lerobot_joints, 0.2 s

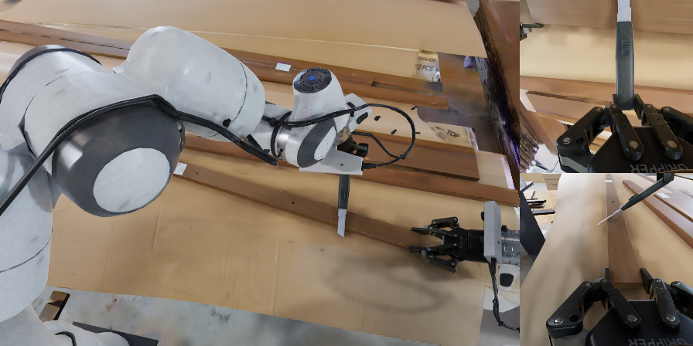R joints 101 -47 -133 -137 34 135 32, 421 -330 22, 14 89 -44, 99 -16 0, 49. L joints -31 33 -9 -108 -12 162 -22, 563 -131 109, 20 -35 -91, 13 94 -33, 28. Camera 6 -20 812, 56 12 -82, 20 -98 -1
{"right_j1.pos": 101.2, "right_j2.pos": -46.8, "right_j3.pos": -133.5, "right_j4.pos": -136.9, "right_j5.pos": 34.3, "right_j6.pos": 135.1, "right_j7.pos": 32.5, "right_grip.pos": 55, "left_j1.pos": -30.5, "left_j2.pos": 33.0, "left_j3.pos": -8.8, "left_j4.pos": -108.0, "left_j5.pos": -12.3, "left_j6.pos": 162.2, "left_j7.pos": -21.8, "left_grip.pos": 31}

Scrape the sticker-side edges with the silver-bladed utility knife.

{"right_j1.pos": 101.2, "right_j2.pos": -46.8, "right_j3.pos": -133.5, "right_j4.pos": -136.9, "right_j5.pos": 34.3, "right_j6.pos": 135.1, "right_j7.pos": 32.5, "right_grip.pos": 10, "left_j1.pos": -37.2, "left_j2.pos": 36.7, "left_j3.pos": -5.4, "left_j4.pos": -103.6, "left_j5.pos": -10.7, "left_j6.pos": 165.3, "left_j7.pos": -27.9, "left_grip.pos": 0}
